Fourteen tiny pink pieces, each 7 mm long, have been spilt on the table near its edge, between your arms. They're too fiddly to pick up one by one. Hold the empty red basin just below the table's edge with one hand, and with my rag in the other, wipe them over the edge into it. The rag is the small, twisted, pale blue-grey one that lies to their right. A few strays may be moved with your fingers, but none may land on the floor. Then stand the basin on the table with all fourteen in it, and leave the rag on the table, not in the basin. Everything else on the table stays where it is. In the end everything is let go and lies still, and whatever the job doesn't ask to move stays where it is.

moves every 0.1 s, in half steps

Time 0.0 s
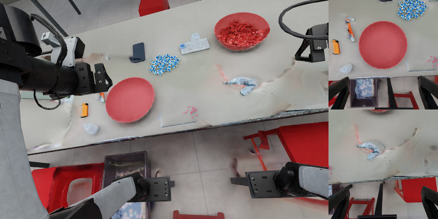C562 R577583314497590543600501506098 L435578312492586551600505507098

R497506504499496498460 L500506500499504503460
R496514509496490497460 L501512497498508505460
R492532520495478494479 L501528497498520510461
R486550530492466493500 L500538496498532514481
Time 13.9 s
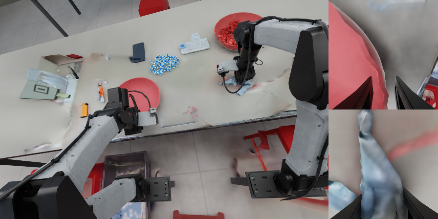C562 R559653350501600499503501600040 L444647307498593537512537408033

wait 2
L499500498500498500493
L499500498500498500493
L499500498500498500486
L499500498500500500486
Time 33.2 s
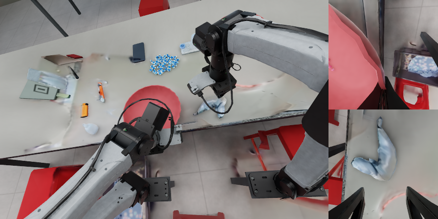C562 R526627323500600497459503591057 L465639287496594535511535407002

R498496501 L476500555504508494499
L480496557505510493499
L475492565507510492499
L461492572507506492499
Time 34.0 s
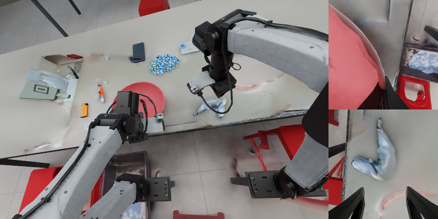C562 R526627323500600497459502591057 L450642297494595532514533406002

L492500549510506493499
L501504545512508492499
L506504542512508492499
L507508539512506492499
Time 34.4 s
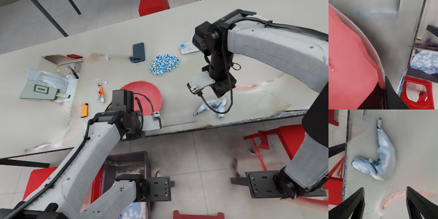C562 R526626323500600497459502591057 L447644300495594533513533407002

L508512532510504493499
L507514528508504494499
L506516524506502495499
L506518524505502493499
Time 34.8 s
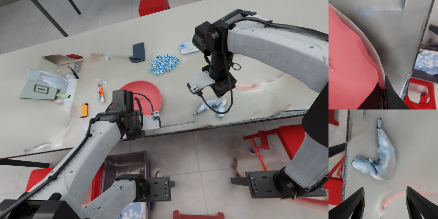C562 R526626323500600497459502591057 L446646301495594534513534407002

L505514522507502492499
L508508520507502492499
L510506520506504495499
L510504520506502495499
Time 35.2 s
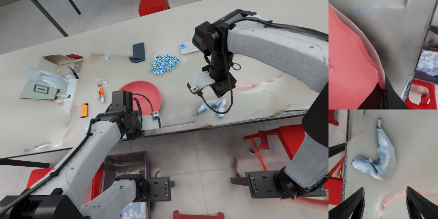C562 R526626323500600497459502591057 L446647302495594534513535407002

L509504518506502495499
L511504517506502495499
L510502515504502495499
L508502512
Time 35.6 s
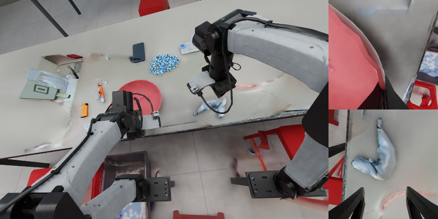C562 R526626323500600497459502591057 L446647303496593535513535407002

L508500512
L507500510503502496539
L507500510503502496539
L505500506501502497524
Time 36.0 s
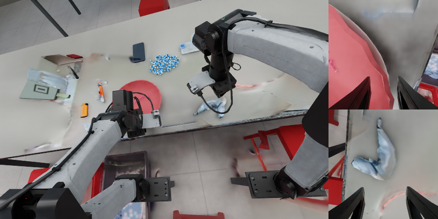C562 R526626323500600497459502591057 L447647305497593537513537408039

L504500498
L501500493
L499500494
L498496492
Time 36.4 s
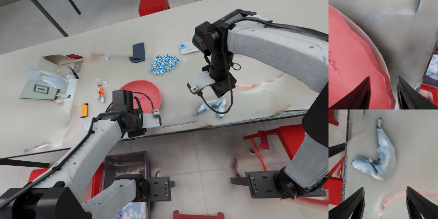C562 R526626323500600497459502591057 L447648305498593537513537408039

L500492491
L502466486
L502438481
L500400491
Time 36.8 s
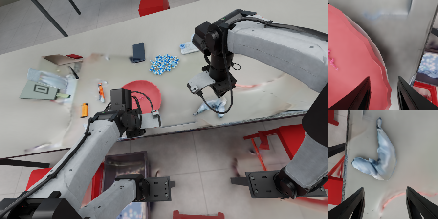C562 R526626323500600497459502591057 L447643304498593537513537408039

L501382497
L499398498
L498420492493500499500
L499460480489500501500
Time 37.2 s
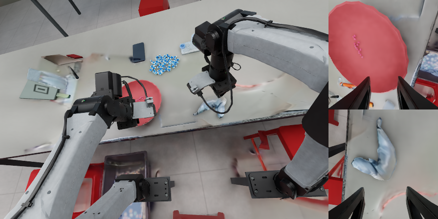C562 R526626323500600497459502591057 L447626307498591540513540409039

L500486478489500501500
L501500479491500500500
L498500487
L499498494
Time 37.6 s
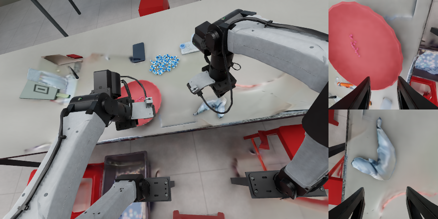C562 R526626323500600497459502591057 L447625305498593537513537408039

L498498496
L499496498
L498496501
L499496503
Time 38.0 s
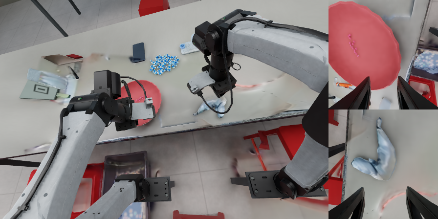C562 R526626323500600498459502591057 L447625304498593536513536408039

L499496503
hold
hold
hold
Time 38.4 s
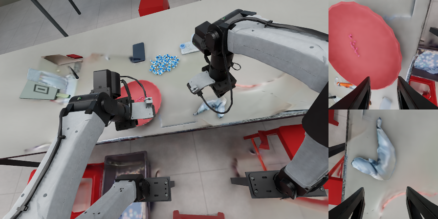C562 R526626323500600498459502591057 L447625304498593536513536408039

hold
hold
hold
hold
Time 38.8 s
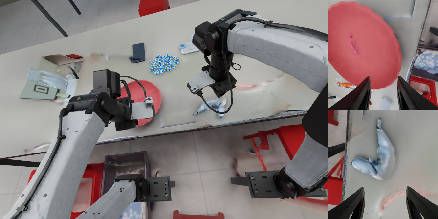C562 R526626323500600498459502591057 L447625304498593536513536408039

hold
hold
hold
hold
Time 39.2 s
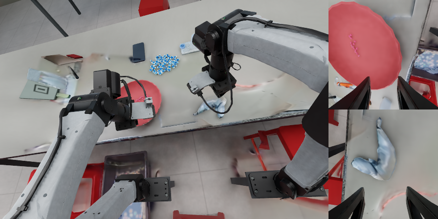C562 R526626323500600498459502591057 L447625304498593536513536408039

done
